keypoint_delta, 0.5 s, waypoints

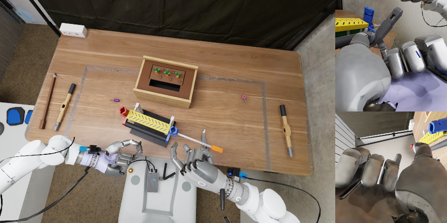R 45 571 42, -27 37 89, 71 70 -8, 34, tips -65 -138 231, -60 -181 231, -30 -142 132, -10 -145 128, 10 -152 121. L -110 681 52, 84 -24 48, 54 40 -75, 5, tips -50 165 210, -50 179 213, -24 158 120, -4 160 116, 15 166 107. Camera 882, 0 96 27, 100 0 0

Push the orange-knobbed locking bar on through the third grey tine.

R574478530499560476442572410t500500500i500500500r500500500l500500500 L522591468420520601412542583r500500500
